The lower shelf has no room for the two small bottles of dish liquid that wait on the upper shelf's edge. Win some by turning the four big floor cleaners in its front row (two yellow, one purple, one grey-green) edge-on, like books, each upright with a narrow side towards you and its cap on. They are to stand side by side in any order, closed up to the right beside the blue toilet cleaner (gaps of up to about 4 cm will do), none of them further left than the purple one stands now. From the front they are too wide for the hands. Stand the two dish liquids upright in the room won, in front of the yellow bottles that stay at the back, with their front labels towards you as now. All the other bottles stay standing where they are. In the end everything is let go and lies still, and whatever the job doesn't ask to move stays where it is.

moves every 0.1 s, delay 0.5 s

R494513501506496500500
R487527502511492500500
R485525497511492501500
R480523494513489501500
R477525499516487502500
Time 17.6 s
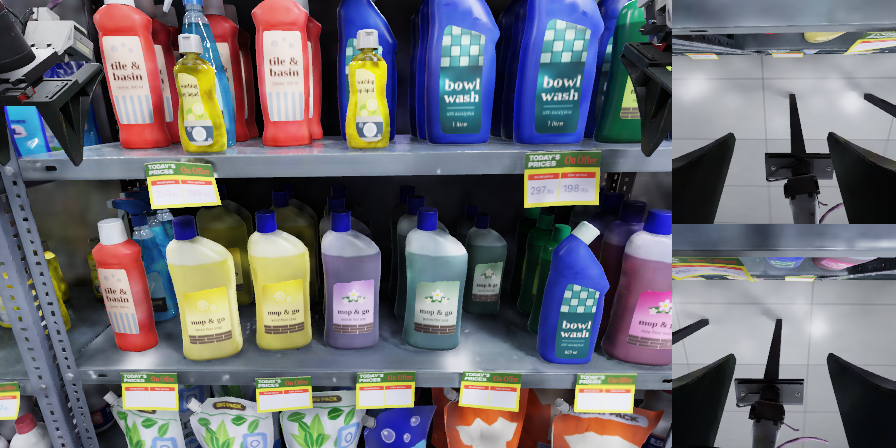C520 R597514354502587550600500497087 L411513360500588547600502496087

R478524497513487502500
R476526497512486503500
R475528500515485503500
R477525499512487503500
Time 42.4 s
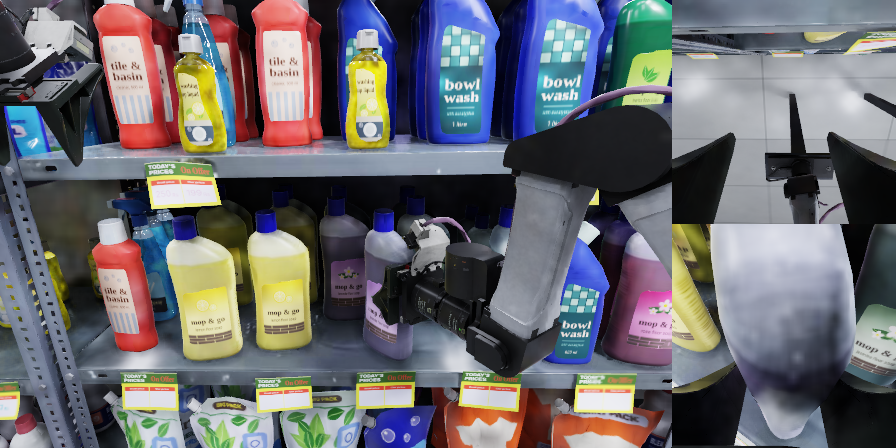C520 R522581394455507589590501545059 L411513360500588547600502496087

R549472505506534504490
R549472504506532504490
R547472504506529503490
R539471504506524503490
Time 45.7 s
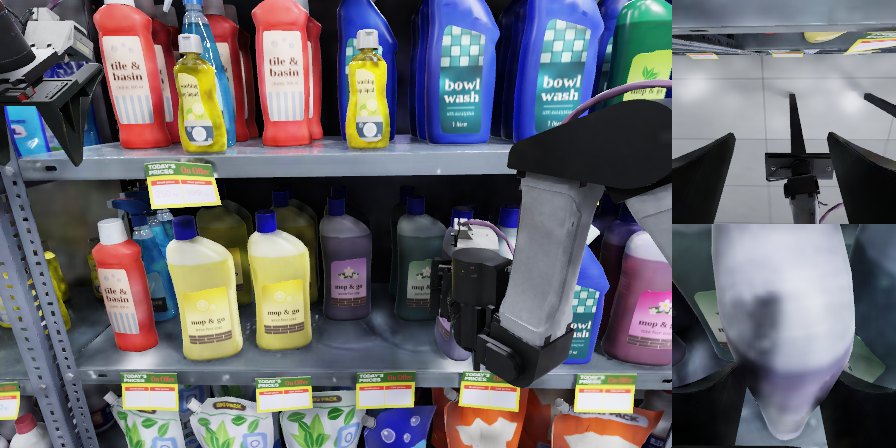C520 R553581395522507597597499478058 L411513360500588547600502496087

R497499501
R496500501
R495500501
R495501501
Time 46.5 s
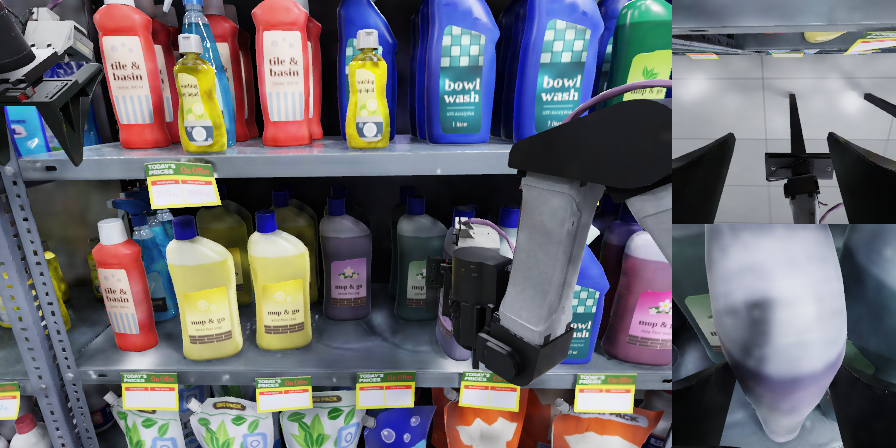C520 R555581395526506596597498474080 L411513360500588547600502496087

R487501464497498501500
R487498459497498502500
R488493465499499503500
R482493469499493504507
R477496469497487504507
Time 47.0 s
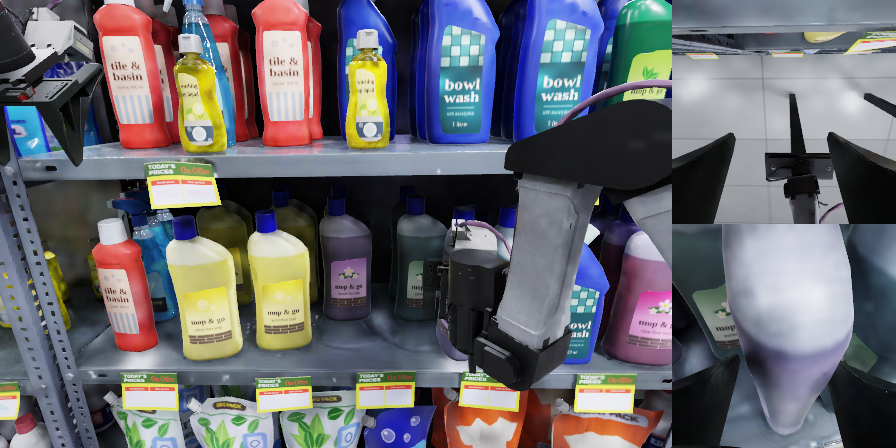C520 R553581392525506597597497475080 L411513360500588547600502496087

R469497472497480504500
R462497477498476505500
R458498486498473504500
R455497492499470504500
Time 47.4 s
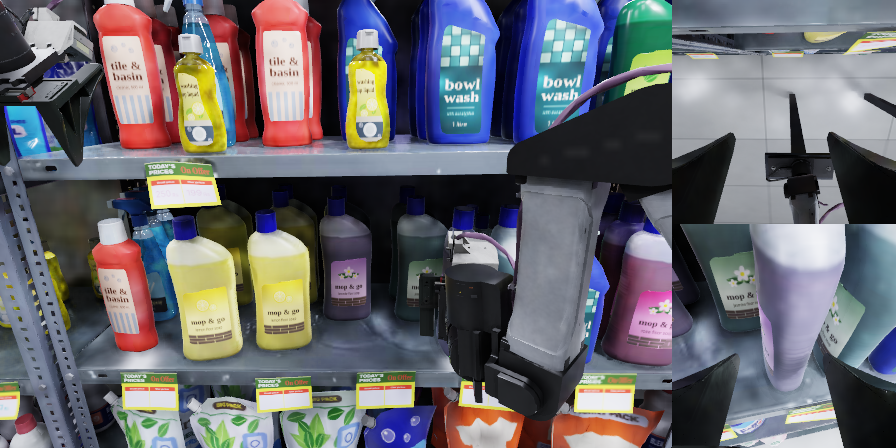C520 R549582381523509597597495477081 L411513360500588547600502496087

R453495497499469504500
R452497499498468502500
R452497500498468501500
R451495503499468502500
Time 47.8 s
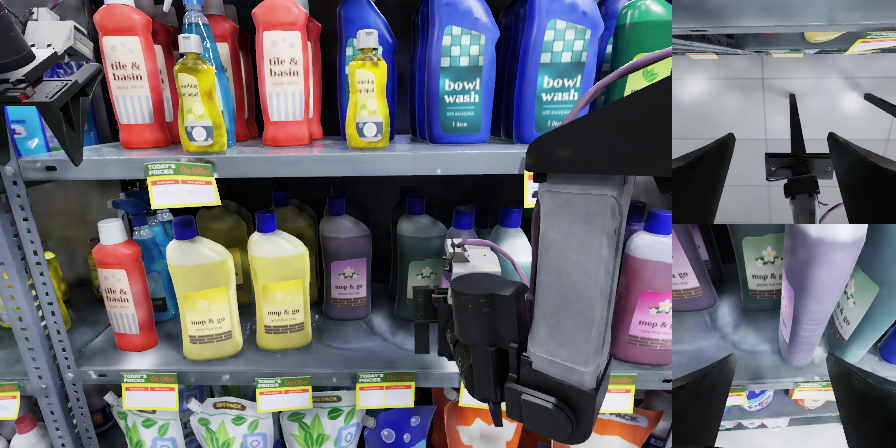C520 R543582373509513599600494492086 L410513360500588547600502496087

R449493505502467503500
R448495505503467503500
R446501505502467502500
R445504504501467501500
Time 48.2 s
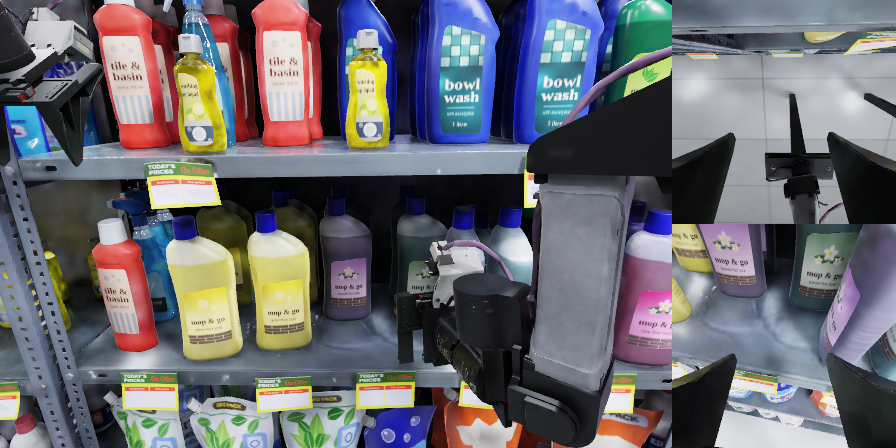C520 R531583372482515597598497518086 L410513360500588547600502496087

R459504500500474501500
R461505500499476500500
R462507501499477500500
R462506503500478501500
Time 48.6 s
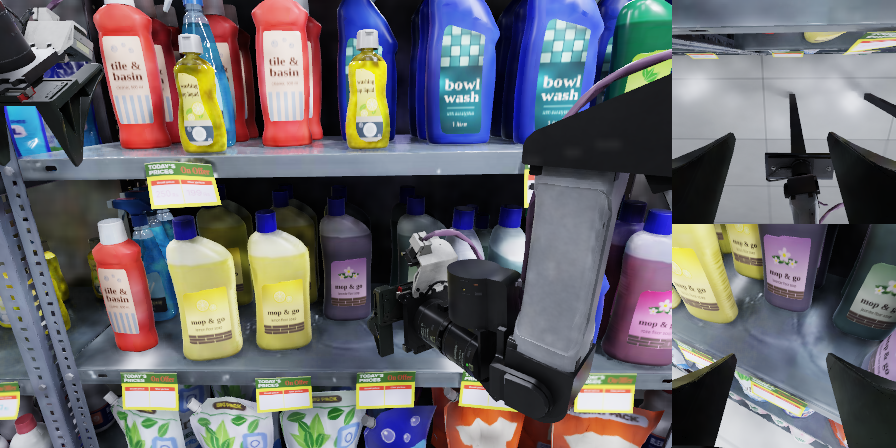C520 R520580376460512591592499540086 L410513360500588547600502496087

R474506499499483500500
R478507497498485500500
R479506498498487500500
R480506500498487500500
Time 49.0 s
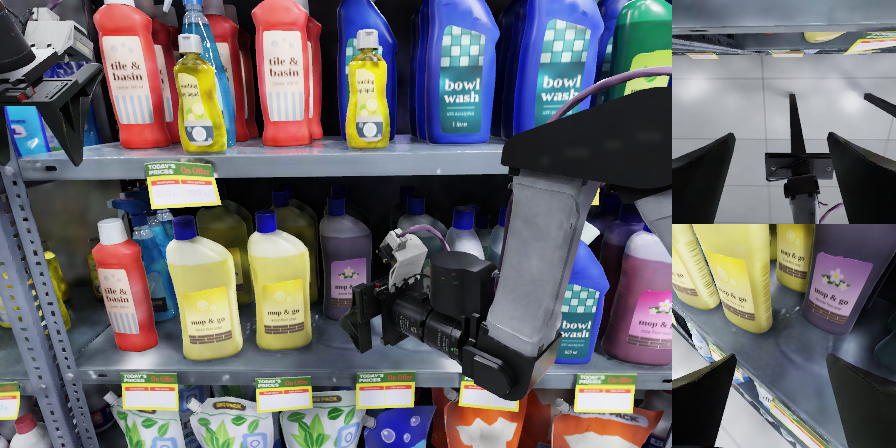C520 R506580380438509578578499562086 L410513360500588547600502496087

R483507499498488500500
R485507498499489500500
R486507498498490500500
R487508497498491499500
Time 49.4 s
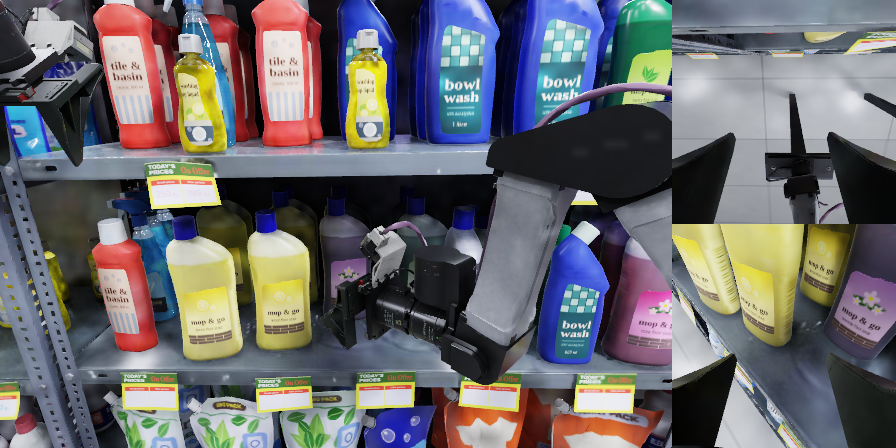C520 R498580382428508569569499572086 L410513360500588547600502496087

R488507498498491500500
R489507498498492500500
R492508497498493499500
R494507496498494499500
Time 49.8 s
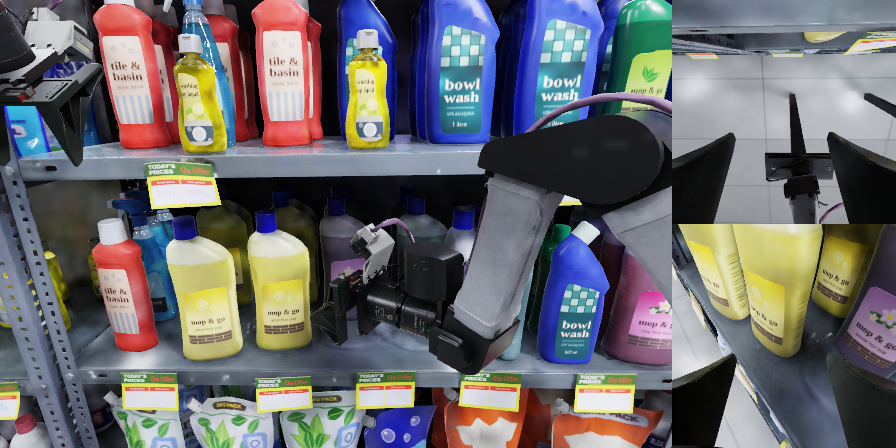C520 R494580383423506563563499577086 L410513360500588547600502496087

R496507496498495499500
R497507497498496499500
R497507497497496499500
R497507497497496499500
